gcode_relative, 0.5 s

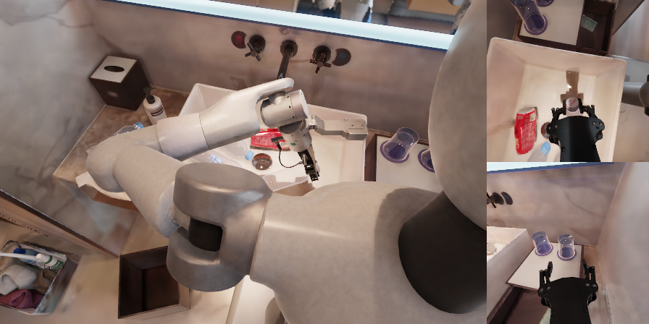R 356 -337 195, 93 22 -29, 23 -97 0, 71. L 313 64 176, 11 -42 -90, -97 -23 -1, 30. Camera -95 159 804, 51 13 -85, 24 -97 -1

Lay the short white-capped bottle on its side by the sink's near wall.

T2 G91 G1 X-6.6 Y-8.3 Z-26.2 A12.4 B2.9 C-0.9 S0.0
